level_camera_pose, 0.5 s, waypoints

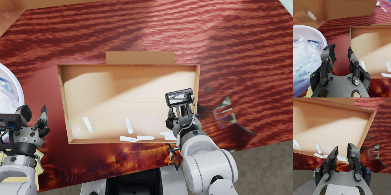R 126 679 46, -14 78 61, 98 1 22, 27. L -293 667 43, 0 44 90, 100 1 0, 36. Camera 850, 5 99 12, 100 -5 0
R532670261486578561598501522027 L427667261500544590600501500036

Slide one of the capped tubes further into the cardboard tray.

R551663265489571570599500515027
